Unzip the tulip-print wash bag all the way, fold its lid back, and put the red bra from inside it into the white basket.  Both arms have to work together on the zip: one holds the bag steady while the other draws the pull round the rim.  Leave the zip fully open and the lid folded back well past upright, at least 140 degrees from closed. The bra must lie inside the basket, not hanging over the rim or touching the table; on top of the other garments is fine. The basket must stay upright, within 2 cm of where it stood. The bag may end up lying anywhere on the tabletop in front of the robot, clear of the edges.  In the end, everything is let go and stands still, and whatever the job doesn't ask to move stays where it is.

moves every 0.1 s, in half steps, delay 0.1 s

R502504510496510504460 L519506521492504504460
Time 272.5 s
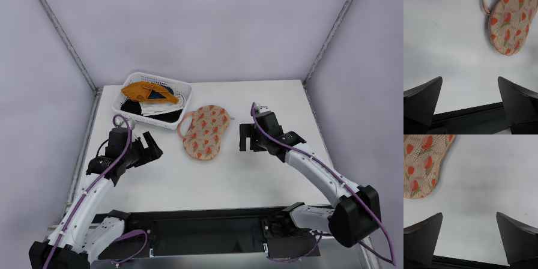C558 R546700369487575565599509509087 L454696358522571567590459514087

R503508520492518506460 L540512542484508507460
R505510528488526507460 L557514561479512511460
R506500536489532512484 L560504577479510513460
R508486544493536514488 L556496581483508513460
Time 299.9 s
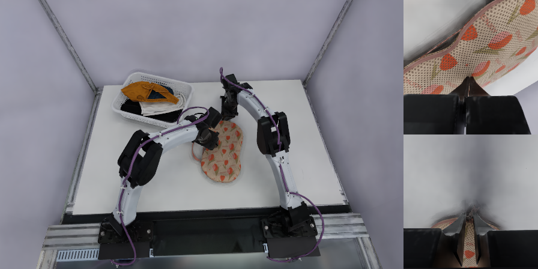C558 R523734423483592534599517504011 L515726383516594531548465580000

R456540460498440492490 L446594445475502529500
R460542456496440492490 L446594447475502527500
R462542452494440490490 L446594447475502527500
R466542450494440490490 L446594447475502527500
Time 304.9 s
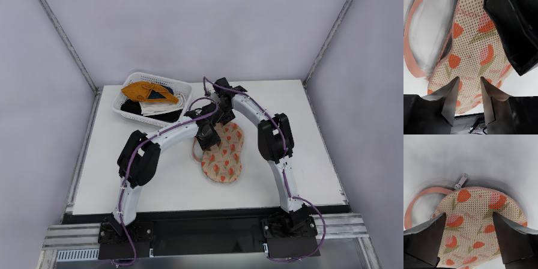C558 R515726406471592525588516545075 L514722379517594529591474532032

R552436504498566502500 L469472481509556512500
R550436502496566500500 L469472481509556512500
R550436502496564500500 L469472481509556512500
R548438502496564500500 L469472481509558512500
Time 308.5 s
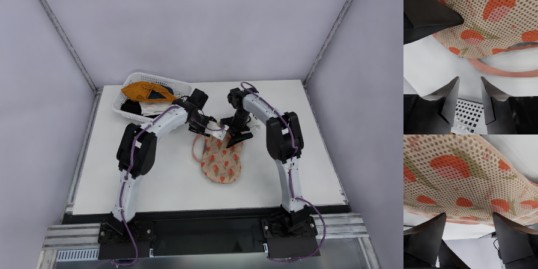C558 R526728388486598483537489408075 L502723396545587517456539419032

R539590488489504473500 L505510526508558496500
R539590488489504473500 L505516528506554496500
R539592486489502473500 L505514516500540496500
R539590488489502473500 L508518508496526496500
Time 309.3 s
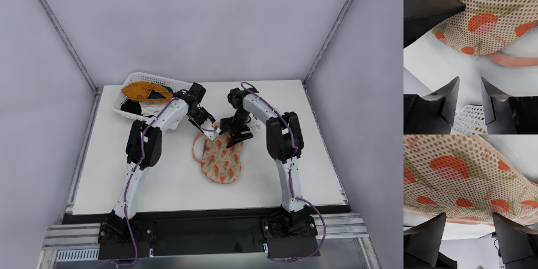C558 R526728388486598483536489407075 L504727407548587511432545442032

R539592486489502473500 L502514500488502493500
R539590488489502473500 L500512502488502493500
R539590488489502473500 L500512502488500493500
R539590488489502473500 L498512498488500493500
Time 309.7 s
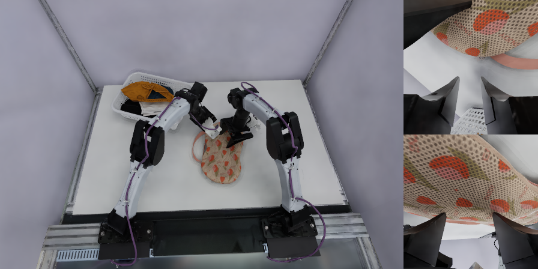C558 R526728388486598483536489407075 L505729410548587510432545443032

R539592486489502473500 L496510492488500493500
R539592486489502473500 L497506488488500493500
R539592486489502473500 L497502488490500494500
R539590488489502473500 L496502490490500494500
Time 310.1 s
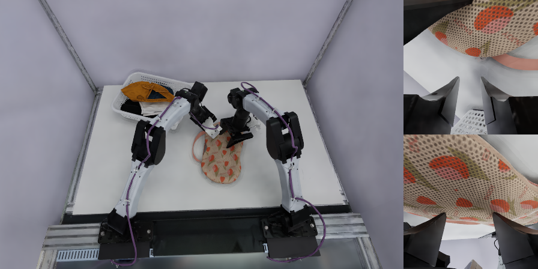C558 R526728388486598483536489407075 L505730411548587510431544442032

R539590488491502474500 L496502490490500494500
R539590488489502473500 L496502490490500494500
R539590486489502473500 L496502490490500494500
R539588488491502474500 L497504488490500494500
R539590486489502473500 L497504488490500494500
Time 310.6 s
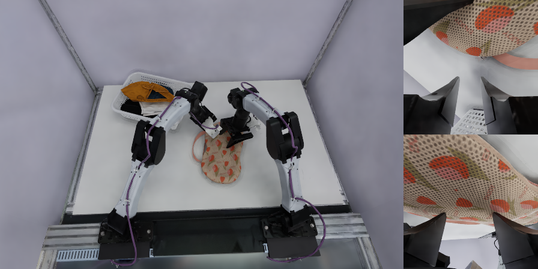C558 R526729388486598483536489407075 L505729411548587509431544442032

R539590488491502474500 L496504490492500494500
R537588488491502474500 L496504490492500496500
R537590488491502474500 L496504490492500496500
R539588490491502474500 L496504490492500496500
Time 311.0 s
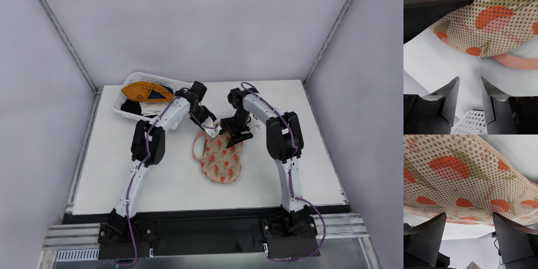C558 R526729388486598483536489407075 L505729411549587509432545442032

R539588488491502474500 L496504490492500496500
R537588488491502474500 L496504490492500496500
R539588490491502474500 L496504490492500496500
R537588490491502474500 L496504490492500496500
R537588490491502474500 L496504492494500496500
R539588488491502474500 L498504494
R539590488491502474500 L498504494
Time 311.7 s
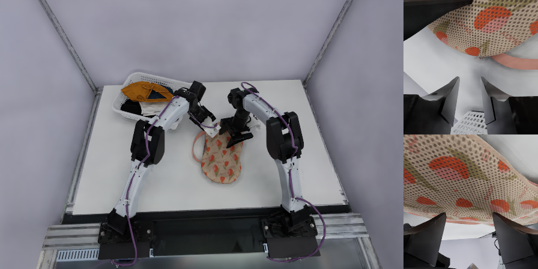C558 R526729388486598483536489407075 L505729410551586507433545441032

R539588488491502474500 L500506492
R537588490491502474500 L500506492
R537588488491502474500 L500506494
R537588488491502474500 L500506494
R539588488491502474500 L498506494
R539592484487500471500 L498516490501502514500
R541596480483498471500 L499528488505506528500
R541598480481498471500 L497526488505506528500
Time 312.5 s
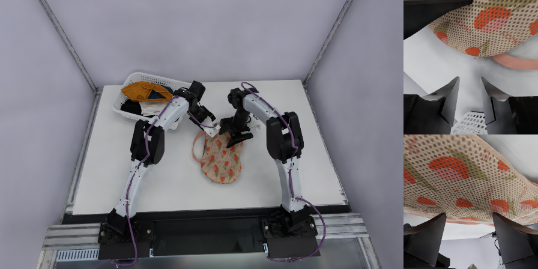C558 R526729388486598483536489407075 L504730410550586507432544441032

R541602474479498471500 L498530492505504524500
R543604472477498469500 L503526488505504518500
R543606470477496469500 L500520494505502514500
R543606470477496469500 L498520496505502512500
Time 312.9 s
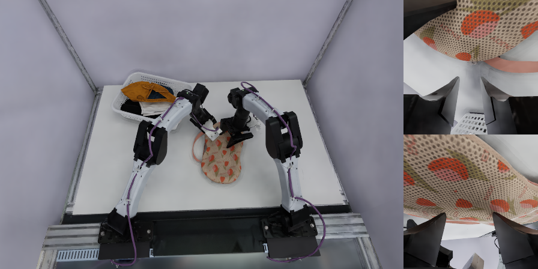C558 R526729388486597480536486408075 L504733409543590506428539443032

R543606470479496469500 L502522494504502510500
R543606470481496469500 L506526490504502508500
R543606472481496469500 L511528488504502508500
R543606472481496469500 L511528488504500508500
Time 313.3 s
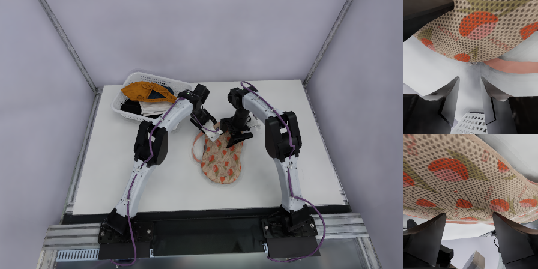C558 R526729388486597479536486408075 L503735408541591506427537443032

R543606472481496469500 L512516495506500506500
R543606472483496469500 L510510498506500504500
R543606472483496469500 L504508500506500504500
R543606472483496469500 L502508498504498506500
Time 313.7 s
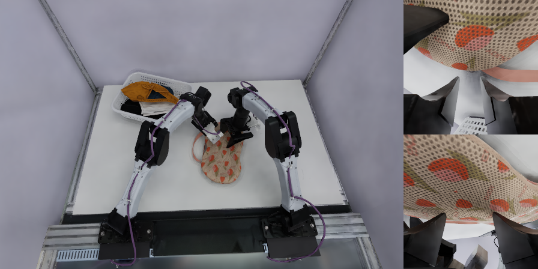C558 R526729388486597479536485408075 L505736408541591506426537444032

R541604474483496471500 L504508496504498506500
R541604474483496471500 L504506498504500506500
R541604474483496469500 L502506498504498506500
R541604474483496469500 L502506498504498506500
R541604474483496469500 L502506498504498506500
R543606472483496469500 L502506498504498506500
R543606472483496469500 L502506498504498506500
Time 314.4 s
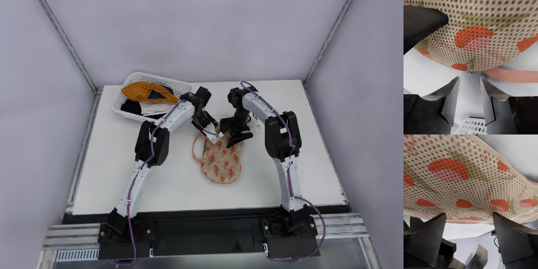C558 R526729388486597479536485408075 L505736408541591506426537444032

R543606472483496469500 L500506500
R541604474483496469500 L502506498
R541602474483496469500 L502504498
R541602474483496469500
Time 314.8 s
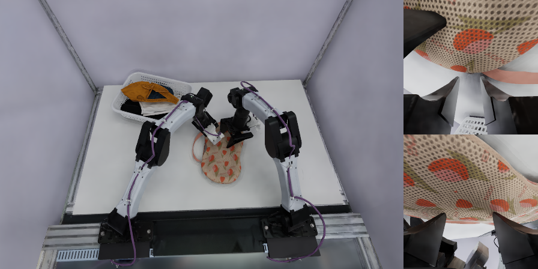C558 R526729388486597479536485408075 L505737407539592508425536444032

R543604472483496469500
R543604472483498469500
R543606472483496469500 L502502498500500500493
R541604474483496469500 L508502494500500500493
R541602474483496469500 L508502492500500500495
R541604474483496469500 L508500492
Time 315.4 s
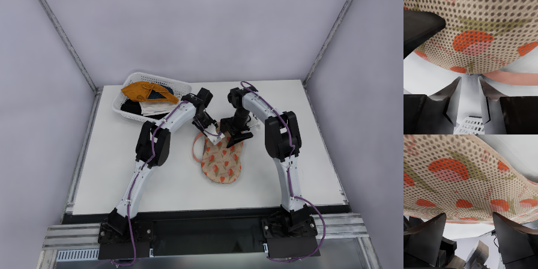C558 R526729388486597479536485408075 L505737407538592508426536444025

R543604472483498469500 L506500492
R543606472483496469500 L506500492
R541604472483496469500 L506500492
R541604474483496469500 L506500492
R541604474483496469500 L506500492
R541604474483496469500 L506500492
R543606472483498469500 L506500492
R543606472483498469500 L506500492
R543604472483498471500 L504496492498502498493
R541604472485498471500 L504494490498502498493
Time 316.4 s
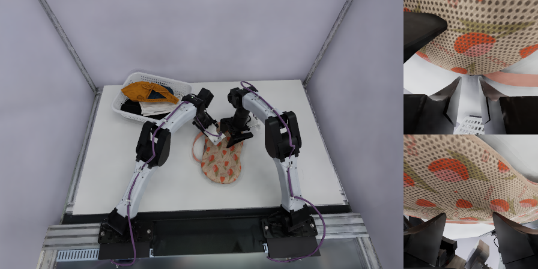C558 R526729388486597479536485408075 L505737408538592509426536444023

R543604472483498471500 L504494492498502498495
R543604470483498471500 L502492490
R543604470483498471500 L502492490
R543604470483498471500 L502492490
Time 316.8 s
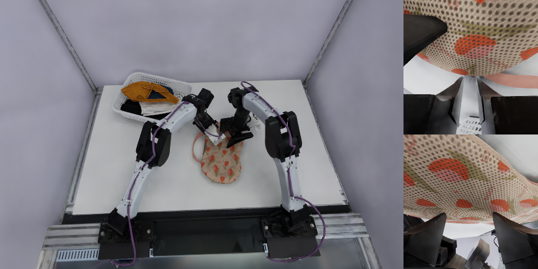C558 R526729388485597479536486408075 L506737408538592509426536444018

R543604470483498471500 L502492490
R543604470483498471500 L502492490
R543604470483498469500 L502492490
R543604470483498469500 L502494490
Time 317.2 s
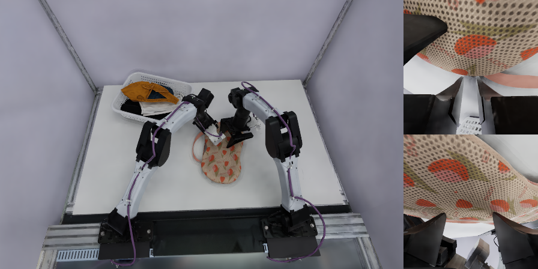C558 R526729388485597479536486408075 L506737408538592509426536444018

R543602470483498469500 L502492490
R543604470483498469500 L502494490
R543602470483498469500 L500494492
R543604470483498469500 L502492492
R543604470483498469500 L502492490
R543604470483498469500 L502492492
R543602470483498469500 L502492490
R543602470483498469500 L502492490
R543602470483498469500 L502492492
R543604470483498469500 L502492492
R543604470483498469500 L502492492
R543602470483498469500 L502492492
R543604470483498469500 L502492492
R543602470483498469500 L502492492
R543602470483498469500 L502492492
R543602470483498469500 L502492492
R543602470483498469500 L502492494
R543604470483498469500 L502492494
R543604470483498469500 L502492494
R543602470483498469500 L502492494
R543602470483498469500 L502492494
R543602470483498469500 L502494492
R543604470483498469500 L501496488
R543604470483498469500 L501496488500500498482
R543602470483498469500 L500496490500500498482
R544602468483498469500 L500496496500500500490
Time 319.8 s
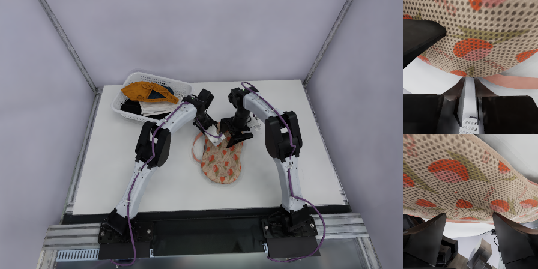C558 R526729388484597479536486408075 L506737406539592509426537444011

R544602468483498469500 L502496496500502500490
R544604468483498469500 L502496496500502500490
R543602470483498469500 L502496498
R544604468483498469500 L502496498
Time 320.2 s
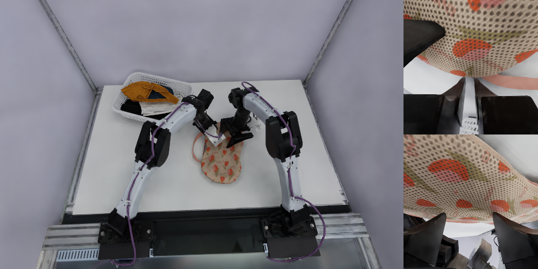C558 R526729388484597480536486408075 L506737406539592509426537444011

R543604470483498469500 L502496496
R544604468483498469500 L502496498
R543604470483498469500 L502496498
R544604468483498469500 L502496498
R544604468483498469500 L502496498
R544604468483498469500 L502496496
R544604468484498467500 L502496498
R543604470484498467500 L502496498
R543602470484498467500 L502496498
R543604470484498467500 L502496498
R543604470484498467500 L502496498
R543602470484498467500 L502496498
R543602470484498467500 L502496498
R543604470484496467500 L502496498
R543604472483498469500 L500496498
R543604472483498469500 L500496498
R543604472483498469500 L500496498
R543604472483496469500 L502496498
R543604472483498469500 L500496498
R543604472484498467500 L500496498
R543604472484498467500 L500496498
R543604472483498469500 L500496498
R543604472483498469500 L502496498
R543604472483498469500 L494504492496498502490
R543604472483496469500 L489512485490494504490
R543604472484496467500 L481518479486492505490
R543604472484498467500 L475526475482490507490
R543604472484498467500 L469534469478488509490
R543604472484498467500 L464540462475484511490
R543602472483498469500 L460544456471480511490
R543602472483498469500 L454548450467476512490
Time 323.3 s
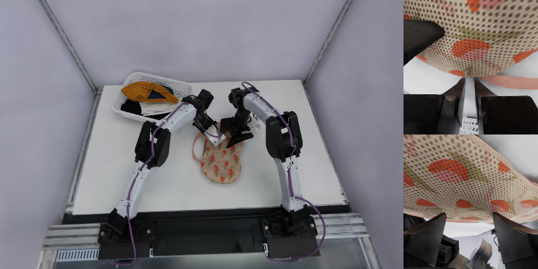C558 R526729388484597480536487408075 L505737405538592508427535441011

R543602472483498469500 L453546442465470512490
R543602472483496469500 L451546436463466512490
R543604472484496467500 L451544430461464512490
R543602472484498467500 L453542430461464510490
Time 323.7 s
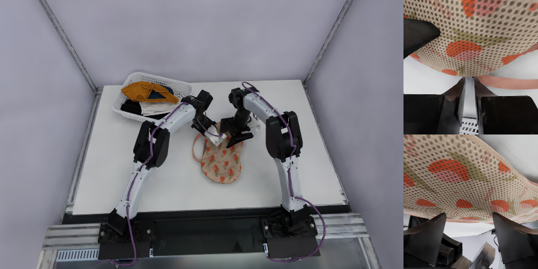C558 R526729388484597480536487408075 L504737402537593506432531434011

R543604472484498467500 L455540430461464510490
R543604470484498467500 L457538430461464510490
R543604472483498469500 L459538430465464510490
R543604472484496467500 L459536428467464512490
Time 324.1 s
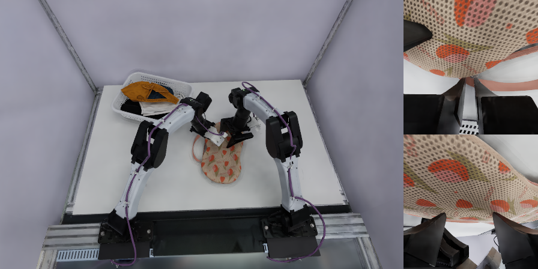C558 R526729388484597480536487408075 L502737397537593502441526423011

R543604472484498467500 L459536426467464512490
R543604472484498467500 L459534430469466515490
R543604472486496467500 L459534430469470515490
R543604474486496467500 L459532428471472517490
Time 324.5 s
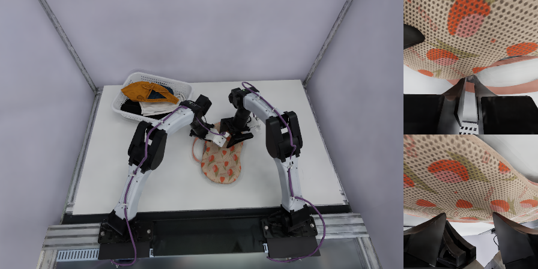C558 R526729388484596479536486408075 L501737390537593501452520414011

R543604474486496467500 L459532426471476517490
R545604472486498467500 L458530424469478517490
R545604472486498467500 L458530422471482519490
R545602474486498465500 L458530418471486519490
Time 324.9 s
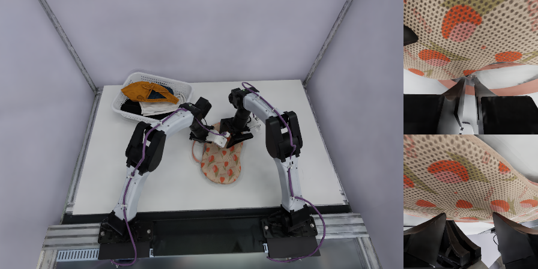C558 R525729388483596478537486408075 L501737386537593501460517410011

R547602474486498465500 L458528416473488519490
R547602476486498463500 L458528418473492519490
R547604476486498463500 L458528422473494519490
R549604478488498463500 L461528432475496519490
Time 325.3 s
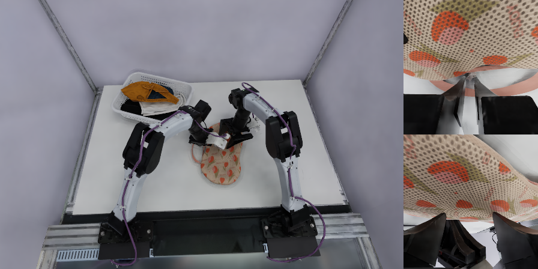C558 R525729387482596478537486408075 L500736382536593500463515408011

R551606478486498463500 L461528434475496519490
R549606478488500463500 L459526432477494519490
R549604480488498463500 L459526430477494519490
R549606478488498463500 L459526430477494519490
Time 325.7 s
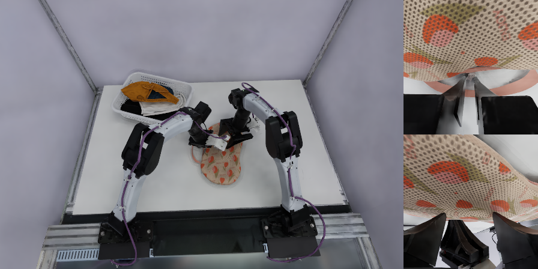C558 R525729387482596478537486408075 L499736379536593499464513408011

R549604480488500463500 L461526438477494517490
R551604478488500463500 L462526446479494517490
R551604478488500463500 L462526450479496517490
R551604478488500463500 L462526452479496517490
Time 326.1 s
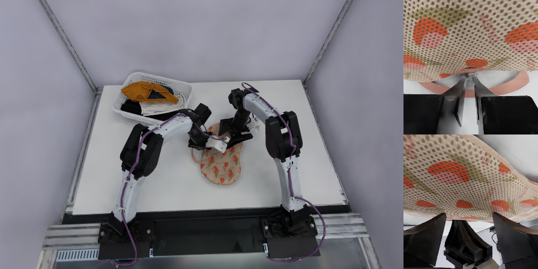C558 R525729387482596478538486408075 L499736377535594498465512407011

R551604478486500463500 L462526452479496517490
R551604478488500463500 L462526452479496517490
R551602478488500463500 L462526452479496517490
R551602480488500463500 L462526452479498517490
R551604478488500463500 L462526452479498517490
R551602478488500463500 L467526442479496517490
R551602478488500463500 L469526430477496517490
R551602478488500463500 L470526422475494519490
R551604480488500461500 L470526414475494519490
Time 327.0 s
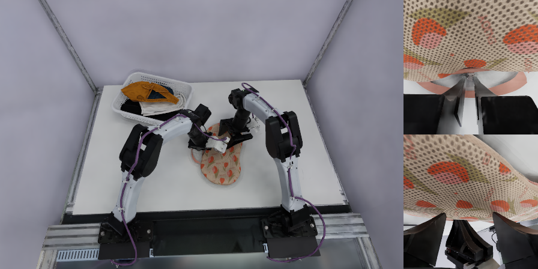C558 R524729387481596477538486409075 L499736376535594499467511406011

R553604482488500461500 L468526410473492519490
R553604482488500461500 L466526404473490519490
R555604483488502461500 L466524404473488517490
R557604485488502459500 L466524406475486517490
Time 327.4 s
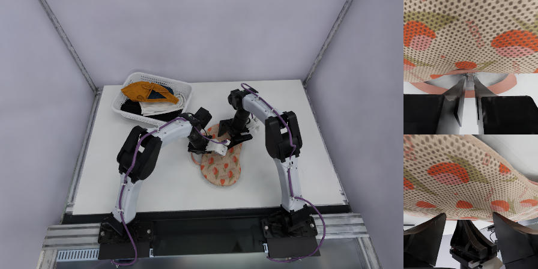C558 R524729386481595476540485409075 L498736371534594499471509405011

R557606487490504459500 L468524410475484517490
R557606487490504459500 L470524416477484517490
R557606487490504459500 L471522429479484515490
R557604489490504459500 L473522443481486513490
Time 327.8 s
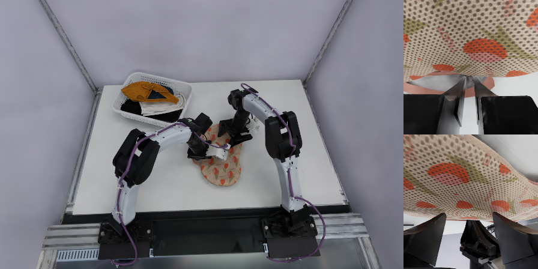C558 R524729386481595476540485409075 L497736363532595497478505403011

R557604489490504459500 L474522449483486513490
R557604489490504459500 L476522455485486513490
R557604487490504459500 L476520455487484511490
R557604487490504459500 L478520459489484512490
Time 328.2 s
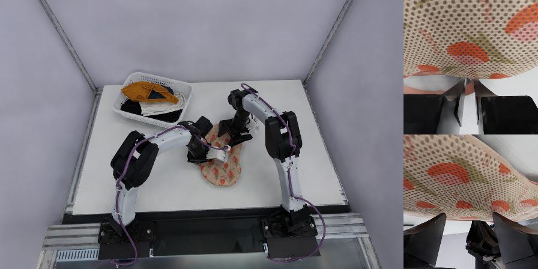C558 R524729386481595476540485409075 L497736359531595496483502402011

R557604487490504459500 L480520467489488512490
R557604489490504459500 L479520475491492512490
R557604489490504459500 L481520483492496510490
R557604489490504459500 L481520485494496510490
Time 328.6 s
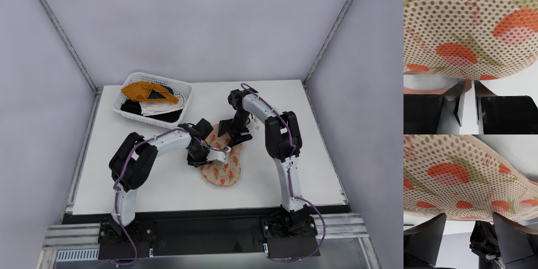C558 R524729386481595476540485409075 L497736356531595496487500401011

R557604487490504459500 L481520485494496510490
R557604487490504459500 L481520485494496510490
R557604487490504459500 L481520487494496510490
R557604489490504459500 L481520487494498510490
R557604489490504459500 L481520487494498510490
R557604487490504459500 L481520487494498510490
R557604487490504459500 L481520487494498510490
R557604487490504459500 L481520487494498508490
R557604489490504459500 L483520487494498508490
R553604484490502463500 L483518479494482510490
R551604480488500465500 L481516469492468510490
